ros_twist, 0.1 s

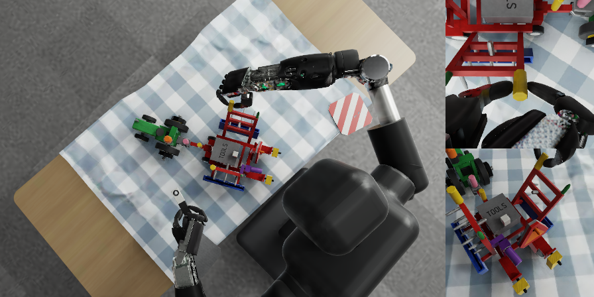R 439 -67 159, -16 27 -95, 86 50 -1, 15, tips 18 31 143, 0 72 138, -2 40 81, -17 39 79, -33 39 78. L 311 248 142, 72 -23 -65, -29 -96 2, 21, tips 5 30 145, 20 76 136, 14 40 79, 28 40 75, 44 41 72. Camera 292 112 1104, 7 -7 -99, -70 -72 0

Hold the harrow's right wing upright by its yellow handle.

right_twist: {linear: {x: -0.010, y: 0.026, z: 0.016}, angular: {x: -0.17, y: -0.05, z: 0.01}}
right_gripper: {position: 0.000}
right_thumb: {thumb_x: 0.000, thumb_y: 0.000, thumb_z: 0.000}
right_index: {index_x: 0.000, index_y: 0.000, index_z: 0.000}
right_middle: {middle_x: 0.000, middle_y: 0.000, middle_z: 0.000}
right_ring: {ring_x: 0.000, ring_y: 0.000, ring_z: 0.000}
right_little: {little_x: 0.000, little_y: 0.000, little_z: 0.000}
left_twist: {linear: {x: -0.032, y: -0.039, z: 0.037}, angular: {x: 0.02, y: -0.02, z: -0.14}}
left_gripper: {position: 0.002}
left_thumb: {thumb_x: 0.000, thumb_y: 0.000, thumb_z: 0.000}
left_index: {index_x: 0.000, index_y: 0.000, index_z: 0.000}
left_middle: {middle_x: 0.000, middle_y: 0.000, middle_z: 0.000}
left_ring: {ring_x: 0.000, ring_y: 0.000, ring_z: 0.000}
left_little: {little_x: 0.000, little_y: 0.000, little_z: 0.000}
